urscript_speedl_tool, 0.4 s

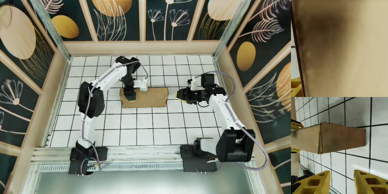R 193 780 438, -67 67 31, 71 70 0, 29. L -65 829 475, 18 96 -20, 2 -21 -98, 59. Camera 951, 1 87 49, 100 -1 0

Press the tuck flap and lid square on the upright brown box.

speedl(in_tool([0.000, 0.000, 0.000, 0.00, 0.00, 0.00]), a=5) # right
rq_move(173) # right
speedl(in_tool([-0.001, -0.001, 0.000, 0.00, 0.00, 0.02]), a=5) # left
rq_move(94) # left
